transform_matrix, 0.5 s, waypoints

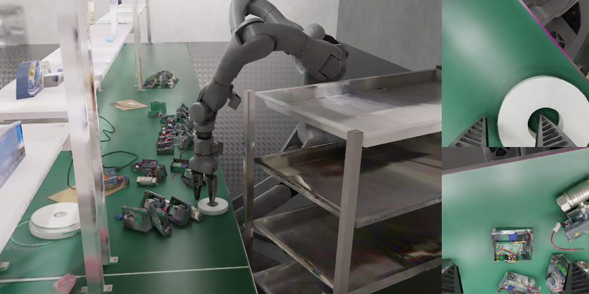R 415 -156 180, 42 -6 -90, 15 99 0, 119. L 427 189 30, 1 0 -100, -76 65 -1, 56. Camera 528 1787 815, -9 -93 -34, -99 10 0
right matrix: -0.893 0.151 0.424 0.415 0.138 0.989 -0.062 -0.156 -0.428 0.003 -0.904 0.180; gripper: 0.119
left matrix: -0.648 -0.762 0.008 0.427 -0.762 0.648 -0.003 0.189 -0.003 -0.008 -1.000 0.030; gripper: 0.056

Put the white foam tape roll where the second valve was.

right matrix: -0.893 0.150 0.424 0.415 0.138 0.989 -0.060 -0.156 -0.429 0.005 -0.903 0.180; gripper: 0.120
left matrix: -0.648 -0.762 0.002 0.425 -0.762 0.648 -0.002 0.188 0.000 -0.003 -1.000 0.023; gripper: 0.046
